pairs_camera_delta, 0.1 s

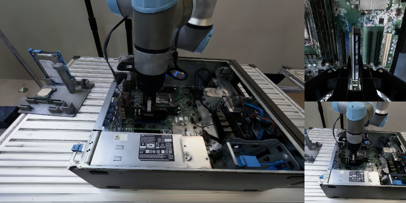R -12 38 403, -6 72 69, -2 69 -72, 14. Camera 398, 5 -69 -72

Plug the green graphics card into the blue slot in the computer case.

position x=-1 y=+2 z=+1 rotation rx=+0.1 ry=+0.0 rz=+0.0 grip=-14
